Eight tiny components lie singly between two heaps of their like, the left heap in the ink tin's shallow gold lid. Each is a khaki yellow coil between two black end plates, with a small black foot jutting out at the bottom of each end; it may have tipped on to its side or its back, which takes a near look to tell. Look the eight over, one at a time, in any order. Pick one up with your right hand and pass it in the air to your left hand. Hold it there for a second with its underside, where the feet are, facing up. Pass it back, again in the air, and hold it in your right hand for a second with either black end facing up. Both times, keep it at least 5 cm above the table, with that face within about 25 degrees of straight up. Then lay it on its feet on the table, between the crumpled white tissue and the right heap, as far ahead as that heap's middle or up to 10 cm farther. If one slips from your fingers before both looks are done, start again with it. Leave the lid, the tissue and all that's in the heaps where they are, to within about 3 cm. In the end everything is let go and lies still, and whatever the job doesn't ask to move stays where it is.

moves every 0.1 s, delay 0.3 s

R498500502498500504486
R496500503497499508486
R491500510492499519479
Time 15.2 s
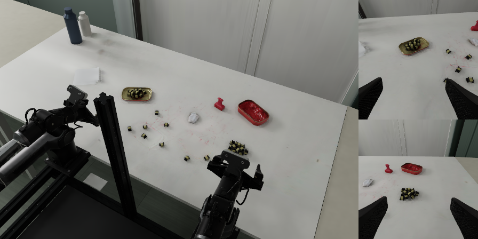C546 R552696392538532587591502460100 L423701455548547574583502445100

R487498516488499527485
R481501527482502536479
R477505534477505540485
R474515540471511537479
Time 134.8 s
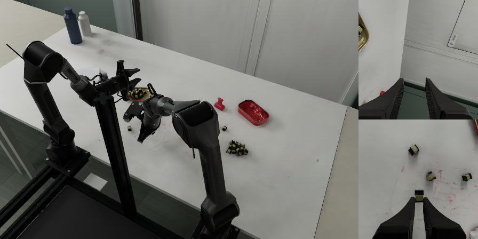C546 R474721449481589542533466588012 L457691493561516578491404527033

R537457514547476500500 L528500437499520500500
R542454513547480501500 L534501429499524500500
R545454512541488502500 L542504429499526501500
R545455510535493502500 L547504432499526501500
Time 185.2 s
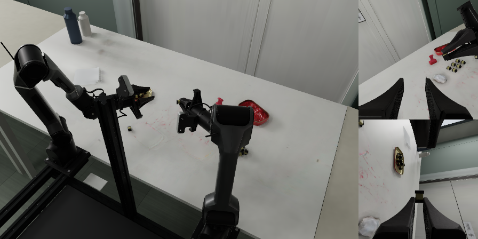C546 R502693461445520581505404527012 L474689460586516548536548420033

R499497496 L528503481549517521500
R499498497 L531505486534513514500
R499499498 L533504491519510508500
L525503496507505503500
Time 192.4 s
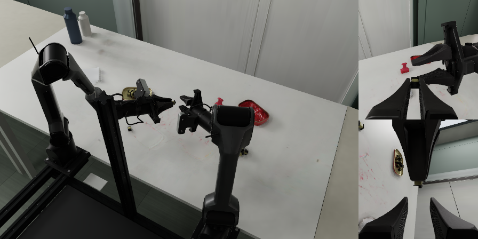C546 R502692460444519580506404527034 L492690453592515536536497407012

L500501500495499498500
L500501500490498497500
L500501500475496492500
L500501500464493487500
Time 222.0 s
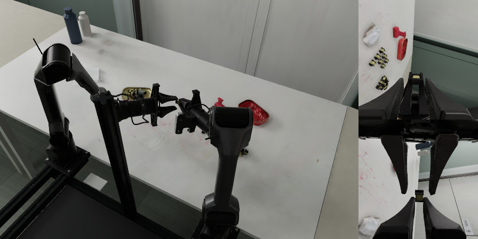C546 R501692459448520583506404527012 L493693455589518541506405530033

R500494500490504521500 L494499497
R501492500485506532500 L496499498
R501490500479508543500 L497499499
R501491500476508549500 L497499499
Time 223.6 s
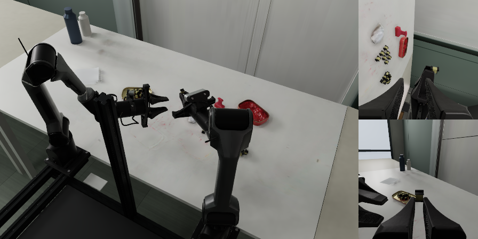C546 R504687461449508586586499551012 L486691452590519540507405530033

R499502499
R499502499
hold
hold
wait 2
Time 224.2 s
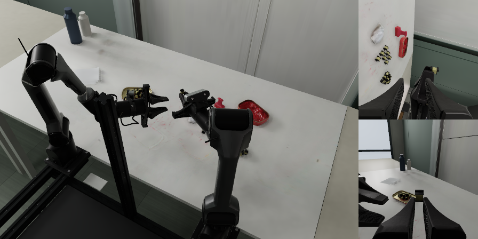C546 R504687460449508586586499551012 L486691452590519540507405530033

hold
hold
hold
hold
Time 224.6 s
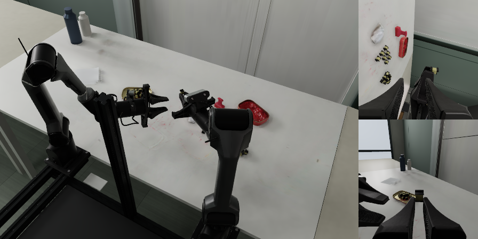C546 R504687460449508585586499552012 L486691452590519540507405530033

hold
hold
hold
R506503499498503499500
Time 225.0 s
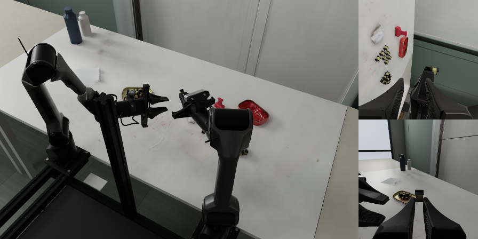C546 R504687460449508585586499552012 L486691452590519540507405530033

R512505497495505498500
R524514494487512496500
R535522492480518494500
R543533491470524495500
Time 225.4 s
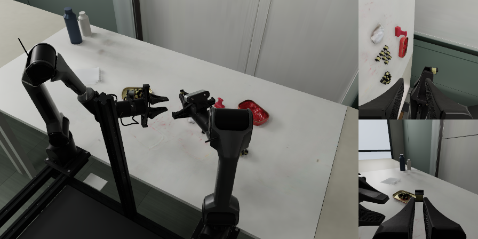C546 R504688460450509586586500550012 L486691452590519540507405530033

R545540489463528496500
R541544488459529499500
R537541489458529501500
R531538491457529504500
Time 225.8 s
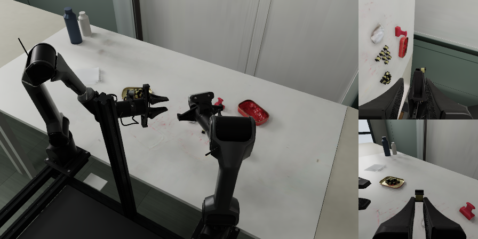C546 R517697456472537588596504529012 L486691452590519540507405530033

R527536490457529505500
R521539489455529508500
R518541488454529509500
R513542488457525509500
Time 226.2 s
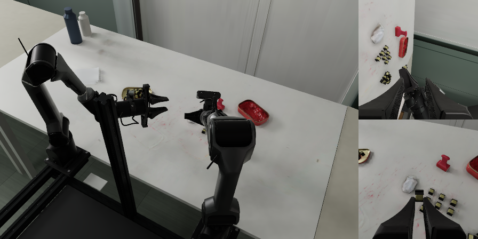C546 R528711452497575566599510493012 L486691452590519540507405530033

R510542489461522508500
R508533491473514505500
R506524493484508502500
R504512496493503501500
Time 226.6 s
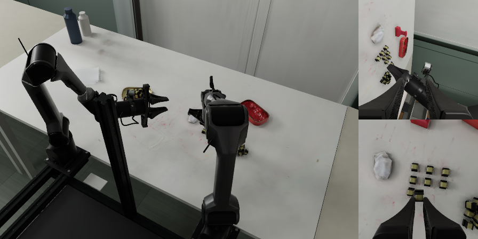C546 R532725448503597523592506461012 L486691452590519540507405530033

R504505499497502500500
R504501500
R504499501
R504498501
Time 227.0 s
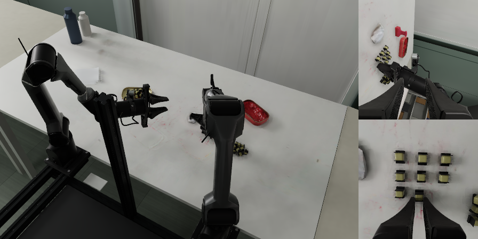C546 R532732445502600510590502456012 L486691452590519540507405530033

R504498501
R504498500
R504498500
R504499500
R502499499
hold
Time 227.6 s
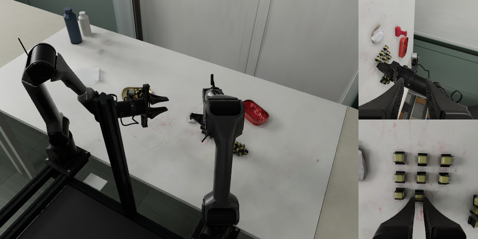C546 R532732446502599510590502456012 L486691452590519540507405530033

hold
hold
hold
R500500500500500500514
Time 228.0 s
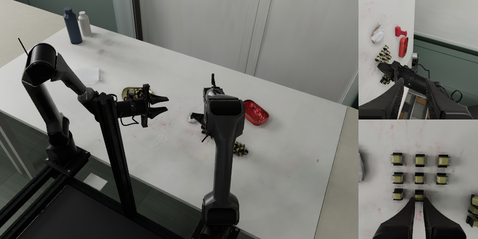C546 R533732446502600509589502455012 L486691452590519540507405530033

R500499500500500500514
R500495499501500500509
R499491497
R497479493504499500500
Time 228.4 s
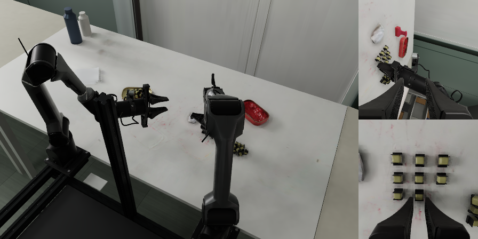C546 R533732446502600509589502455025 L486691452590519540507405530033

R496467489507499500500
R497462484508499500500
R499461482509500500500
R501471485507500500500
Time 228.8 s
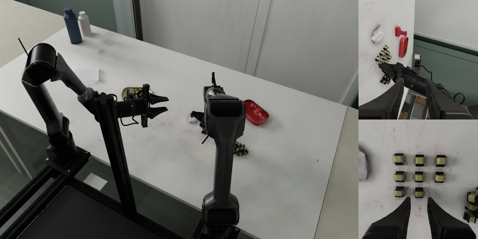C546 R533726445502599513589504455026 L486691452590519540507405530033

R502481488504500500500
R501492492
R501497494
R500500495
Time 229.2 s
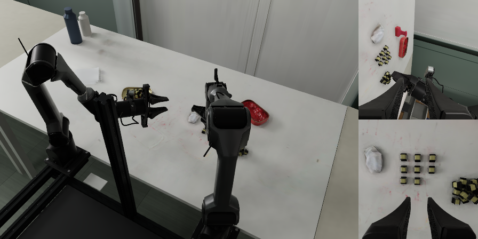C546 R533715442502598522589508455026 L486691452590519540507405530033

R500501495
R500501496
R500500496
R500500497
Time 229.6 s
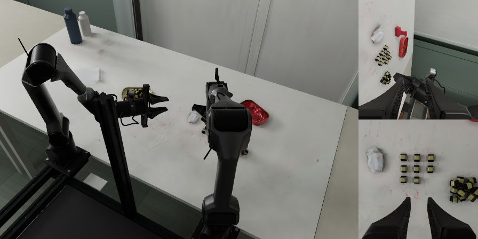C546 R533714441502598522589508455026 L486691452590519540507405530033

hold
hold
hold
hold
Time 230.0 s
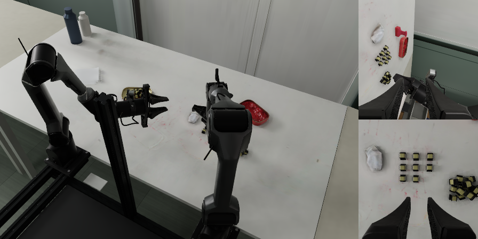C546 R533714440502598522589508455026 L486691452590519540507405530033

hold
hold
hold
hold
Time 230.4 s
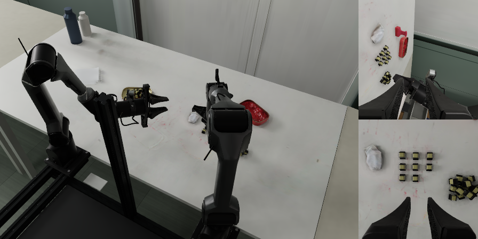C546 R533714440502598522589508455026 L486691452590519540507405530033

hold
hold
hold
hold
